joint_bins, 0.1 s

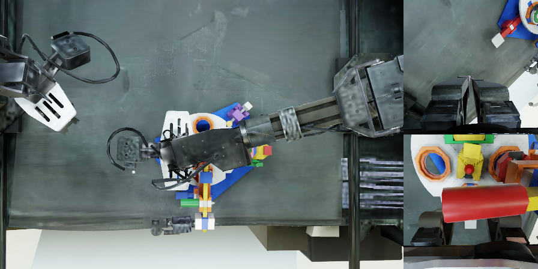R joints 15 28 -13 -1 69 18, -133 12 91, 0 9 -100, -100 2 0, 38. L joints -4 -26 36 -13 68 -49, -65 218 198, -22 -20 -95, -64 -71 30, 0. Camera -122 0 852, 3 -6 -100, 0 -100 6

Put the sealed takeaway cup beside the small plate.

128 128 128 128 128 128 2 128 125 127 132 133 138 0
